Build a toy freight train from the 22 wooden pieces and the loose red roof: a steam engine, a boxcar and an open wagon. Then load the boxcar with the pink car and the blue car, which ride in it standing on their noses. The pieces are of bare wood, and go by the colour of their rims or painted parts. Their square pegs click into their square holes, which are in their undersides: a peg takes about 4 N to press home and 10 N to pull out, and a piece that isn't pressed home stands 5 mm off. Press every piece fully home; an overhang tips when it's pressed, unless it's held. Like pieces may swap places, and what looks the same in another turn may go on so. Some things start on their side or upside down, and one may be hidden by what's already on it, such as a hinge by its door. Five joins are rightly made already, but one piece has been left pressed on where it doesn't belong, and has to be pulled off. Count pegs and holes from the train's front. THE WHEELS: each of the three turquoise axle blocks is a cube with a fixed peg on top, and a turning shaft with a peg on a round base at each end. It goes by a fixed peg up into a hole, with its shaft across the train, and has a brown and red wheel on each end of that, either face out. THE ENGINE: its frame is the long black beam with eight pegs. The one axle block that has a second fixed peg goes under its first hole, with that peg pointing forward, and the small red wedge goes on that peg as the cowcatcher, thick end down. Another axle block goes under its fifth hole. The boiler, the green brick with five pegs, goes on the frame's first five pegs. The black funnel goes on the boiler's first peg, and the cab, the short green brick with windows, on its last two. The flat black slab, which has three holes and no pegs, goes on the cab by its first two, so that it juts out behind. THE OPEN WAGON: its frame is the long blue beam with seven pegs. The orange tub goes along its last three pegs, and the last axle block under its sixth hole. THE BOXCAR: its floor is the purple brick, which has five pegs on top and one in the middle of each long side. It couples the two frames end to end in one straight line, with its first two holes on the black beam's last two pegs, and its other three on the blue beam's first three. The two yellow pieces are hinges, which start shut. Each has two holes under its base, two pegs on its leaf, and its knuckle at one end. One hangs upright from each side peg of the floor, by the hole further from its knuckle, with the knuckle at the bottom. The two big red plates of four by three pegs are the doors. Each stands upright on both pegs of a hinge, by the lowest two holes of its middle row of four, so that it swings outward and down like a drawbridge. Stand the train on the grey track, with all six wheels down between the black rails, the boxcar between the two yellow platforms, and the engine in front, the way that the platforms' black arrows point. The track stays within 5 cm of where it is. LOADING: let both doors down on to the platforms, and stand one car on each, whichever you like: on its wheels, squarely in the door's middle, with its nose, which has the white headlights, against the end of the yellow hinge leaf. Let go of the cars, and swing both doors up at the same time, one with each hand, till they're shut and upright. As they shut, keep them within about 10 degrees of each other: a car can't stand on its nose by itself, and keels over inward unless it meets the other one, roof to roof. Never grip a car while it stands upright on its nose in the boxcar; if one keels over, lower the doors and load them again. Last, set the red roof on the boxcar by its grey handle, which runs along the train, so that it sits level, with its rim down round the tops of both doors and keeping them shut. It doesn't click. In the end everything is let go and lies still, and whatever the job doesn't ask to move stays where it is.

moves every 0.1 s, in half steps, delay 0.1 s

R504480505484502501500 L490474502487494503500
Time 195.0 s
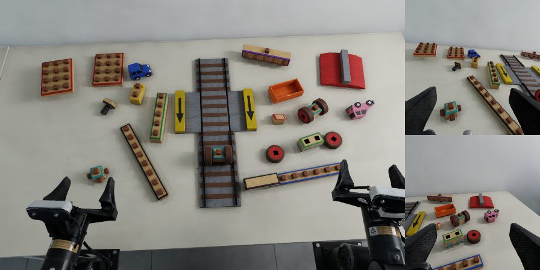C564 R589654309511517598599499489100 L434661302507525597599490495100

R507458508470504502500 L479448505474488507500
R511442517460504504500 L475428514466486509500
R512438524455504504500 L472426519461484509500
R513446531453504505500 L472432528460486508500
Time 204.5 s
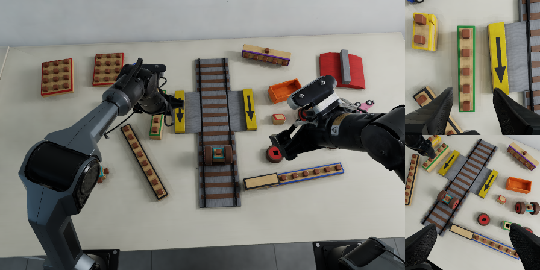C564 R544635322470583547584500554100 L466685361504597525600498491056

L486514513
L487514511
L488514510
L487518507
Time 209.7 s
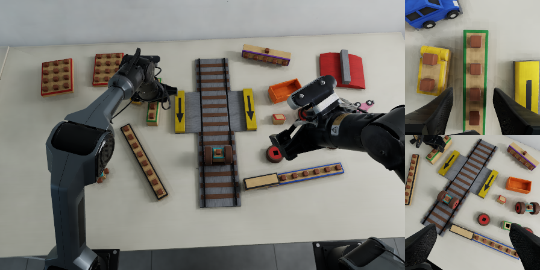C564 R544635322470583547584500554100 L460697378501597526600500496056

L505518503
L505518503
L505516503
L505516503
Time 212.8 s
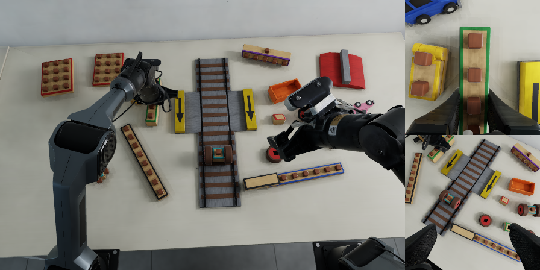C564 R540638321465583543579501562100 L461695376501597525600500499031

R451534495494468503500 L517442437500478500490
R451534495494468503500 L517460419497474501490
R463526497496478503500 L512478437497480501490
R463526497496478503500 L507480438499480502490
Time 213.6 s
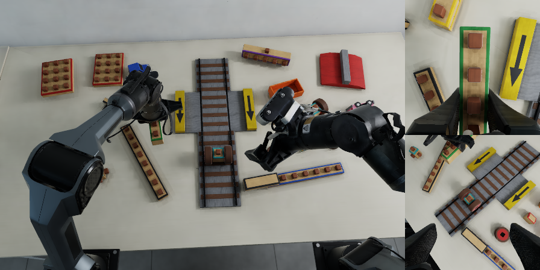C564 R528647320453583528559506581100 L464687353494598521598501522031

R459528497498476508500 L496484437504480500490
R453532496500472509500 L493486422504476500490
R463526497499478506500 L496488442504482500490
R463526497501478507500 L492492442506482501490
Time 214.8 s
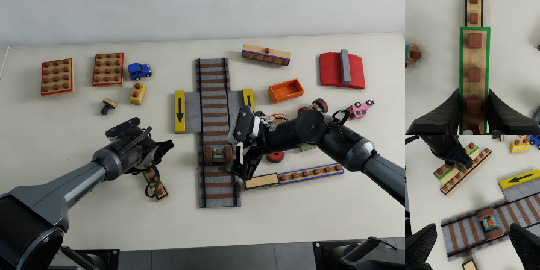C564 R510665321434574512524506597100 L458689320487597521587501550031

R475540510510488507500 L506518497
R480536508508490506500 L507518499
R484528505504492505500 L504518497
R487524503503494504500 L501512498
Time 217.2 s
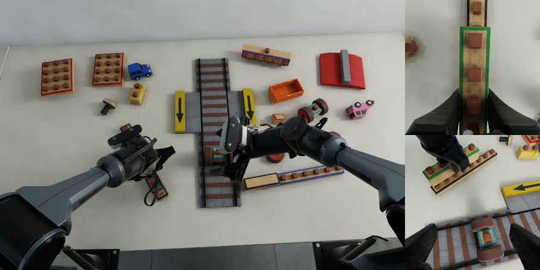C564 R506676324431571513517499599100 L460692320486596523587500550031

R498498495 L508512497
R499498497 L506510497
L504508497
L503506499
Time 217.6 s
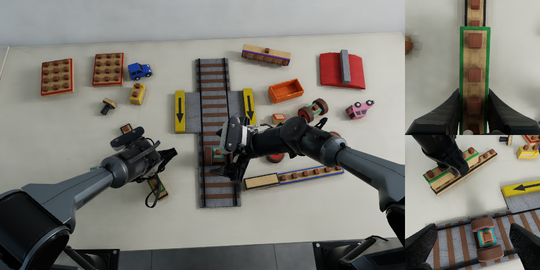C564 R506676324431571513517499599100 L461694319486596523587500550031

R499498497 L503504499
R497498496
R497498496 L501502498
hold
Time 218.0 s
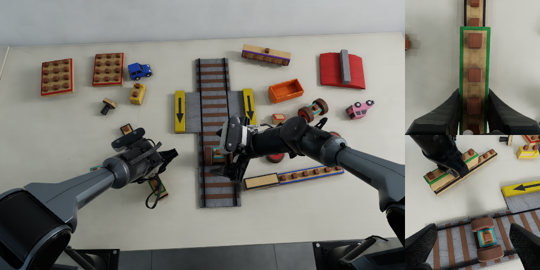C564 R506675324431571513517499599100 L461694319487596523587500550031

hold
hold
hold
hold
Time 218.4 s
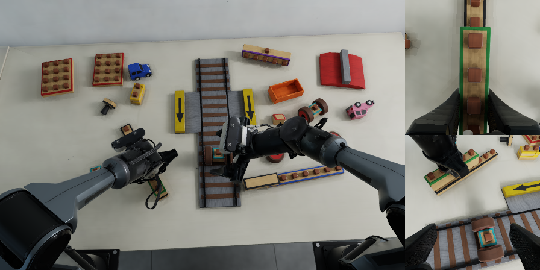C564 R506675323431571512517499599100 L461694319487596523587500550031

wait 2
L500502500498498499490
hold
L499504502
L497504501
L498506499
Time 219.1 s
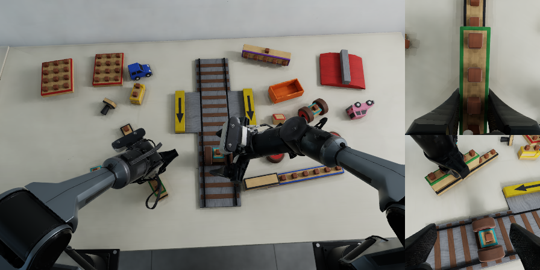C564 R506675323431571512516499599100 L461695319486596523587500550031

L499506497
L499506497
L499506497
L499504497
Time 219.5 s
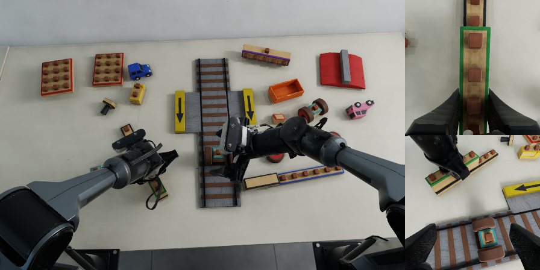C564 R506675323431571512516499599100 L461696319487597523587500550031

L500504496
L499502497
hold
hold
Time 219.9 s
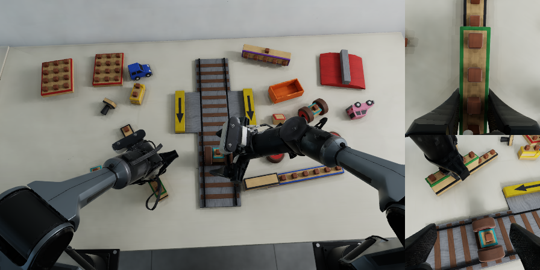C564 R506675323431571512516499599100 L461696319487597522587500550031

hold
L493514492494498503490
L485524485490498506490
L474542467482496509490
L464560448475494514490
L454578427466492518490
L455574430468492517490
L456568432469492516490
L459560436472492515490
L457560435472492515490
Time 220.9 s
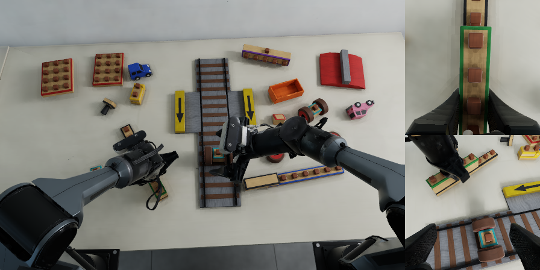C564 R506675323431571512516499599100 L461698319486597522586501550031

L457560435471492517490
L476532467486496509490
L496502500500500500490
L497494505503500499490
L501490507503500499490
L498490504
L498490504
L498490504
L498490504
L500490504
L500490504
L500490504
L500490504
L500490504
L500490504
L498492504
L499496502
L501496503
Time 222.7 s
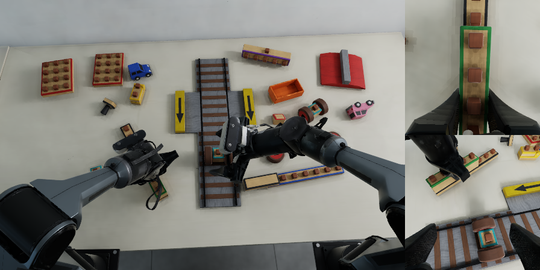C564 R506675323431571512516499599100 L461697319487597522586500550031

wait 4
L500500500503500499525
L503504499505502496525
L503504499504502497520
L499508497
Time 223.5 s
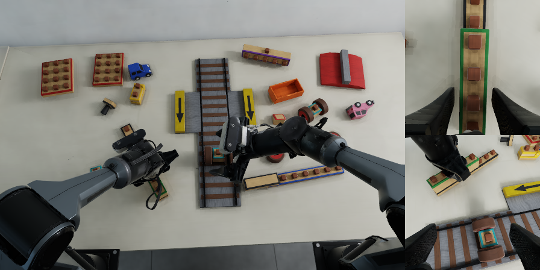C564 R506675323431571512516499599100 L461696319487596524587499550055

L499508497
L497508496
L498462490501498498500
L497416485502496496500
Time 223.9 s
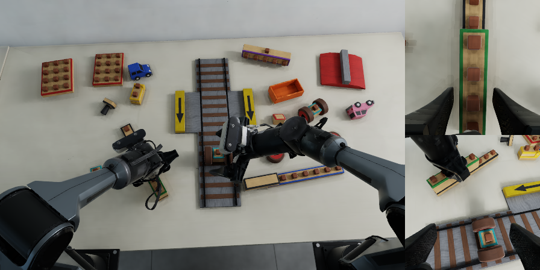C564 R506675323431571512516499599100 L461695320488596525587498549055

L470408480501484489500
L446424474498470483500
L431454471493462478500
L431472469489460478500
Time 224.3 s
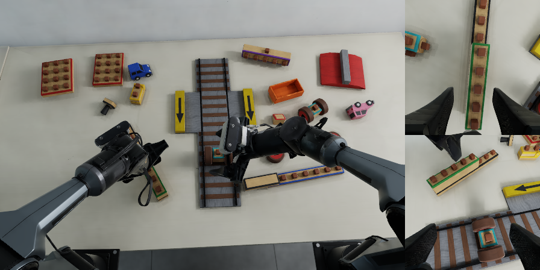C564 R506675323431571512516499599100 L455679318493596527579489560055

L437488465485460477500
L442496463485462477500
L451502464483462476500
L458506467482462475500
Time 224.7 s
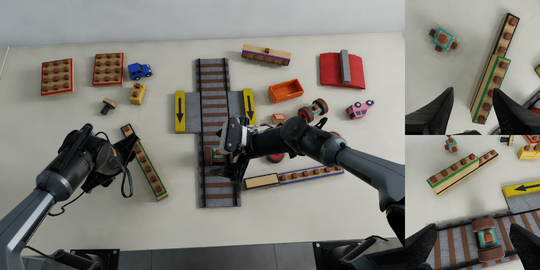C564 R506675323431571512516499599100 L443676313502598519559483579055

L465510471481464472500
L471512474482464470500
L477514479483466468500
L480514483483466468500
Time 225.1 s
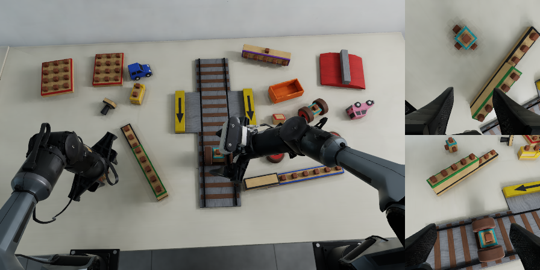C564 R506675323431571512516499599100 L437676311514598513538482591055

L484516487483466467500
L485518490483468467500
L486518497484468465500
L487518500485468463500
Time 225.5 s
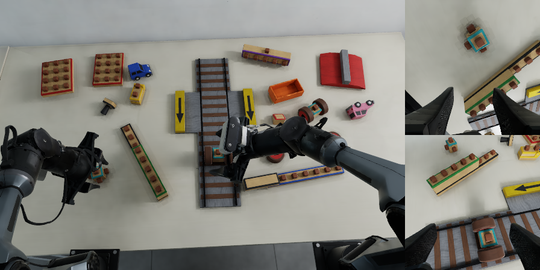C564 R506675323431571512516499599100 L433677310528595511517484597055

L484516505486468461500
L483514511491468461500
L481512515493468461500
L477512518493468461500
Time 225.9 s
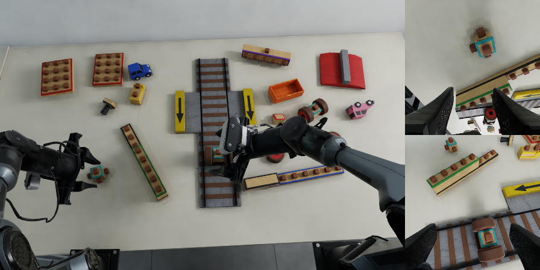C564 R506675323431571512516499599100 L429679311543590512498487599055

L475516518494468459500
L473520522496468460500
L474524520495472461500
L477526518495476466500
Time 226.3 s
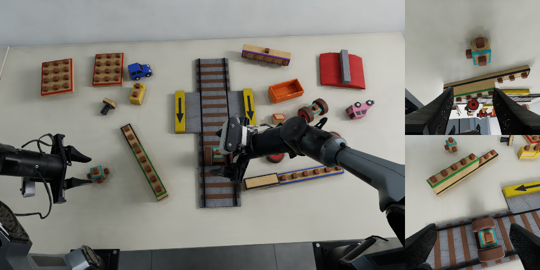C564 R506675323431571512516499599100 L424682314557580519478492597055

L484524514495480470500
L494516508495488479500
L502516505497494485500
L507518504498496490500
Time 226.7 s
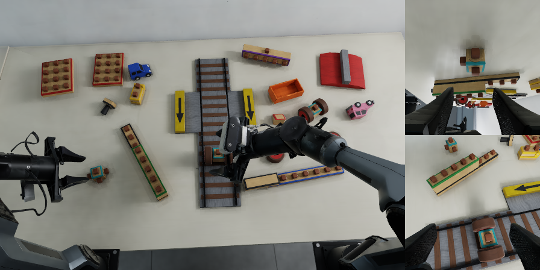C564 R506675323431571512516499599100 L421685316563574523470497595055

L510520503497496492500
L510522503497496494500
L511526501497496494500
L511528501497496494500
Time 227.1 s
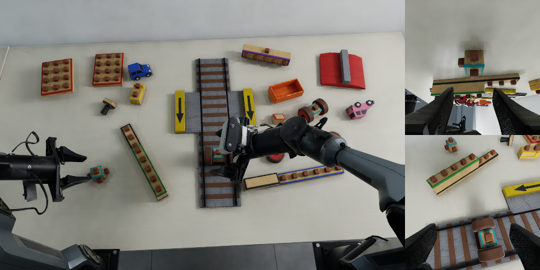C564 R506675323431571512516499599100 L421687317565573523470497595055

L510522498497496494500
L510516498497498496500
L508512497
L508512497
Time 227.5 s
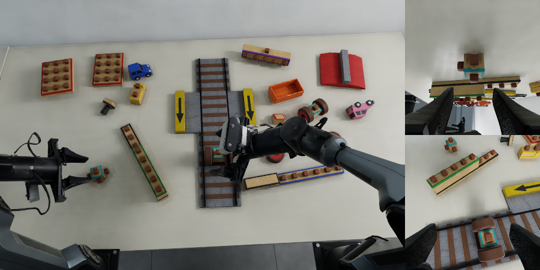C564 R506675323431571512516499599100 L421688317565572523469497595055

L508512497496498495500
L508512497496498495500
L508510497496496495500
L508510497
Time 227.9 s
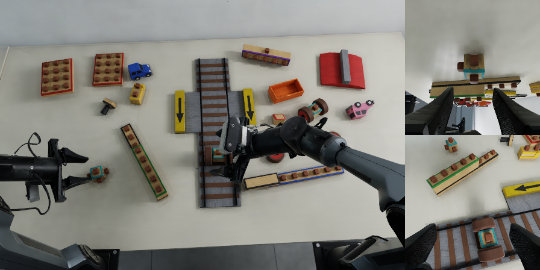C564 R506675323431571512516499599100 L421688317565572523469497595055

L508510497
L508510497
L508510497
L508510497
L507508499
L504506500
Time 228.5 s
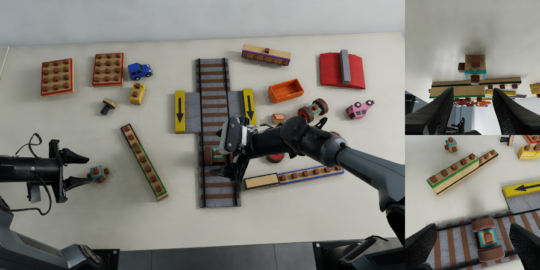C564 R506675323431571512516499599100 L422689317566572523468499595055

hold
hold
hold
L511518501500502500512
L515530501501502498512
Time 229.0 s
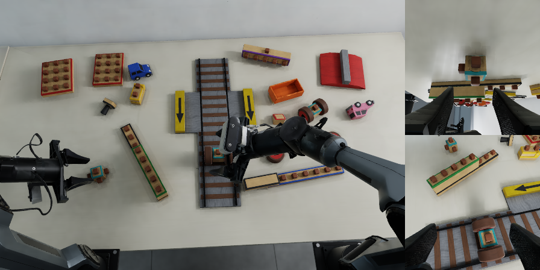C564 R506675323431571512516499599100 L423691317566571523468500595063

L517536502501500498506
L511524501
L508520502
L507518504
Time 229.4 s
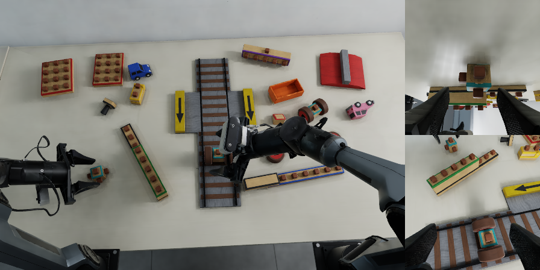C564 R506675323431571512516499599100 L425695317567571523467500595066

L507520504
L505518503
L506518501
L506516501
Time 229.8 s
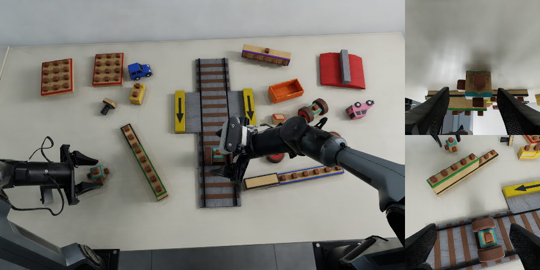C564 R506675323431571512516499599100 L426698317567571523467500594066

L506516501
L504510502
L502504501
hold
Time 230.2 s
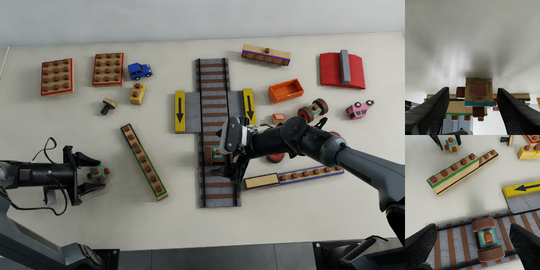C564 R506675323431571512516499599100 L426700318566571523467500594066

hold
hold
L503500499500502500460
L501500498500502500460
L500500500500502500460
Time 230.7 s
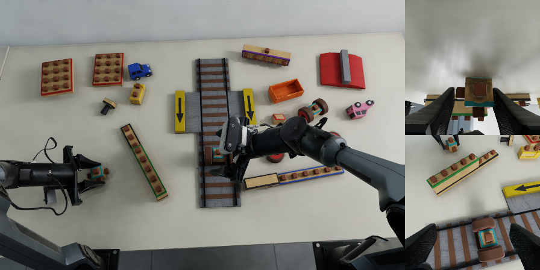C564 R506675323431571512516499599100 L427700318567571523468499595042

L500500500500502500460
L500500500500502500460
L500500500500502500460
hold
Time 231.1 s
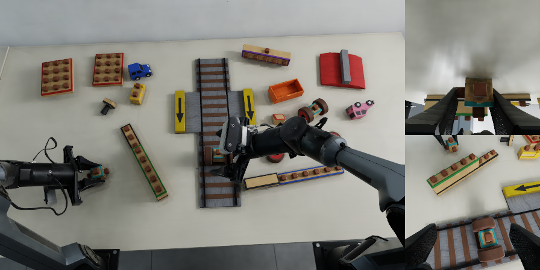C564 R506675323431571512516499599100 L427700318567571523468499595042

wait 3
R528494512500506500500 L502474501502502501490
R554488526499512497500 L503446504504504502490
R574482536499516497500 L502424505505504503490
R557486525499512497500 L503438504
R561488518499512497500 L505458507508508506490
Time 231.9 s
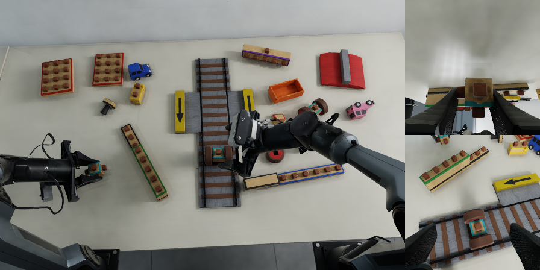C564 R515673329433572517523499597100 L427692319566572523471496596042

R570486518497514496500 L506474514515514510490
R584484521497518496500 L507476522519520515490
R589486519497520494500 L508478524522522514490
R592488514497522494500 L507478526524522515490
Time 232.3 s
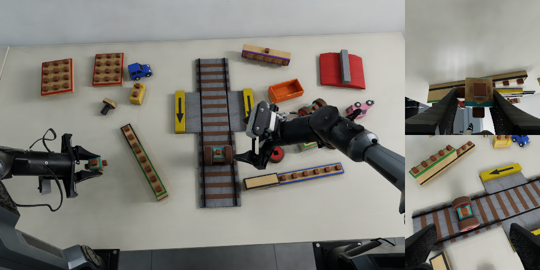C564 R527670333436574523532499595100 L429689322564573522482487597042

R591490511497522494500 L507480526524522515490
R592492505495522493500 L508482529523522516490
R592492500495522493500 L507482530525520517490
R592492496495522493500 L507482530526520516490
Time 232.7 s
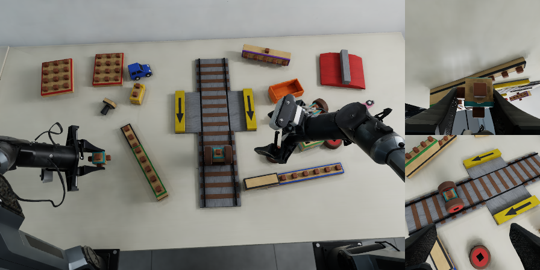C564 R542668335442576529543499590100 L431687325562575521496475597042

R592494491493524492500 L507480530526520516490
R592496487493524492500 L509480531526520516490
R591498484493524492500 L509478534524520515490
R591500477491526491500 L511478535525520513490
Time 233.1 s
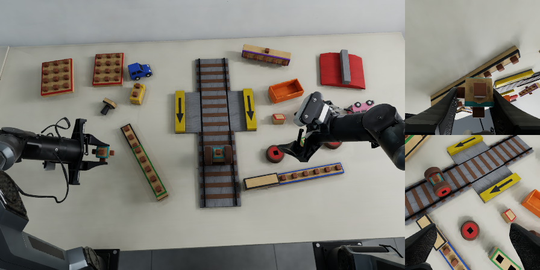C564 R557667334450580534555499584100 L434685329560577522511465593042

R591500473491526491500 L514478534527520514490
R590500470491526491500 L513478531527522514490
R587502466488528492500 L517476536528524515490
R585502461488528492500 L522474541531526514490
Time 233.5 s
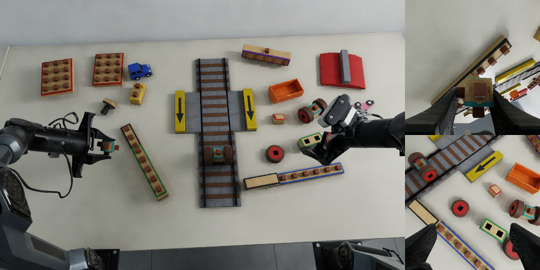C564 R572666330460584537567499574100 L437684333559578522527456586042

R562504467492522494500 L516476535526520511490
R551504468492518494500 L520474535528522512490
R545504469494518495500 L525474540529524513490
R532504478495514497500 L534472542534530513490
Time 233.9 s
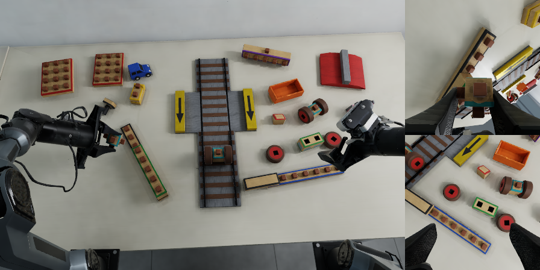C564 R580666326466586538573499568100 L441682337558579522540449576042

R516504486496508498500 L538470544536532514490
R505504491 L541470543536534514490
R504504493 L542472544536534514490
R501502494 L546472542535534511490
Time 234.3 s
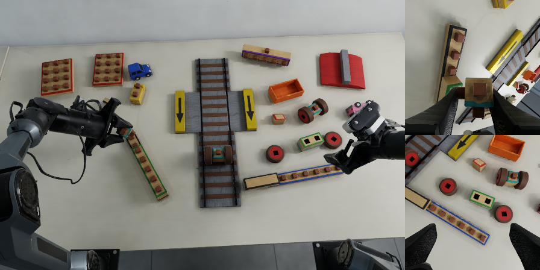C564 R582666325468587537575499566100 L448678343557579524559441556042

R501502494 L549474541535534511490
R501502494 L551474540535532511490
R501502494 L554474539535532511490
R501502494 L556476536534534508490
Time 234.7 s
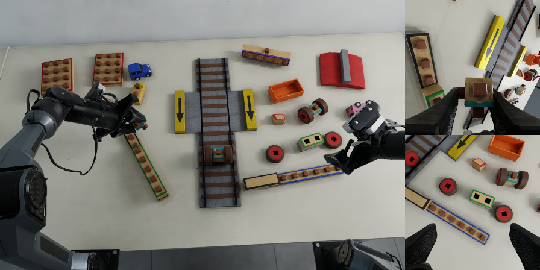C564 R582666325468587537575499566100 L458676347557578524572438531042

R501502494 L558476537534534508490
R503504495 L561476534534534508490
R502502496 L565474531535534507490
L566474529535534507490
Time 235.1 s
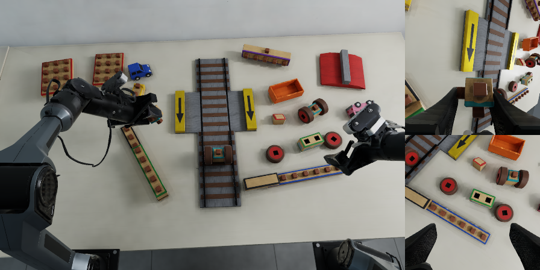C564 R582666325468587537576500565100 L469674351559577523579439504042

L569476529535534507490
L570478525535534507490
L574478522535534507490
L576478519534534504490
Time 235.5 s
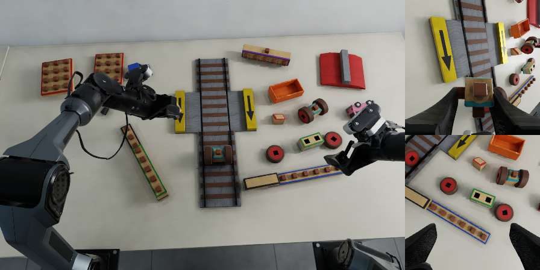C564 R582666324468587537576500565100 L481672353561576522579444476042

L578480518534534504490
L580482514534534504490
L583482514534534504490
L585484510533536501490
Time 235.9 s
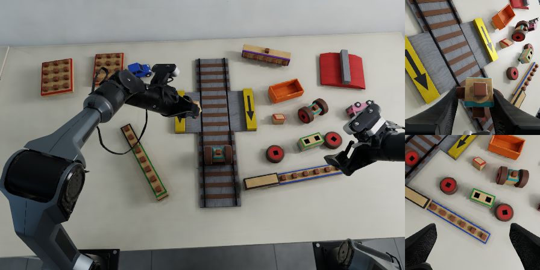C564 R582666324468587537576500565100 L495672354563575520573452451042

L587484506533536501490
L557484507525522499490
L556486504523520499490
L566488503525524499490
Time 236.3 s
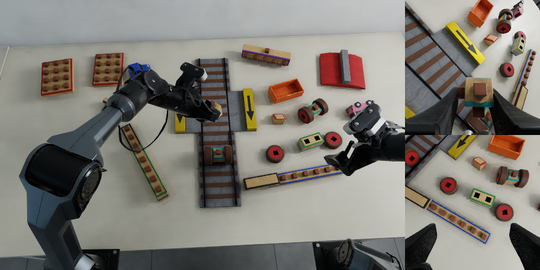C564 R582666324468587537576500565100 L508672352566573517561462430042

L553486507521518498490
L561488500523522499490
L567490496525524499490
L556490500521518498490
